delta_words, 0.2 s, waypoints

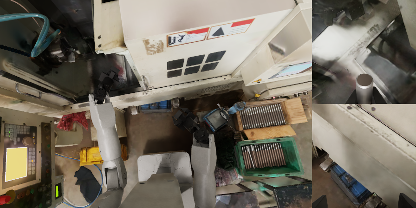R 49 897 148, -54 57 62, 66 -17 73, 61. L -305 851 389, 18 52 83, 79 43 -44, 12. Base. Head -10 52. Camera 1150, -8 97 22, 100 8 0

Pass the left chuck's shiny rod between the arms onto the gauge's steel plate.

R left 11 down 1 near 2 tipaway 2 ccw 3 tipleft 2 close 6 L right 35 near 32 tipnear 1 cw 1 tipright 11 close 12 B500500500
